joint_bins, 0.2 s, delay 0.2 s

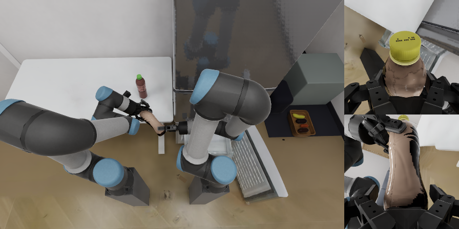R joints -202 -75 152 -93 -22 -97, 262 37 578, 1 100 -9, 36 -9 -93, 85. L joints -201 -90 147 -163 -125 -55, 340 114 601, 1 -62 -79, 49 -68 54, 61. Camera -191 -20 1560, 49 -1 -87, -2 -100 0

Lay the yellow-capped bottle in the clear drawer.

128 127 128 129 128 128 81 128 128 128 128 128 128 63
